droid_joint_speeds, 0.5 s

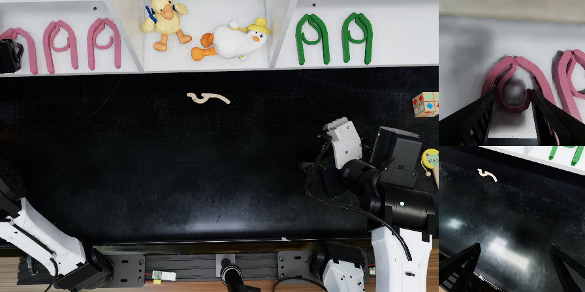R joints -12 50 43 -55 -23 -30, 219 -229 167, 50 28 -82, 42 -91 -6, 92. L joints 29 120 93 -26 21 20, 499 456 116, 67 -4 -74, 0 -100 6, 46. Camera 67 -9 891, 24 -2 -97, -2 -100 1

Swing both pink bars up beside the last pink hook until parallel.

[0.00, -0.05, -0.01, 0.01, 0.12, 0.04, 0.00, -0.02, 0.08, 0.06, 0.03, -0.01, -0.03, 1.00]
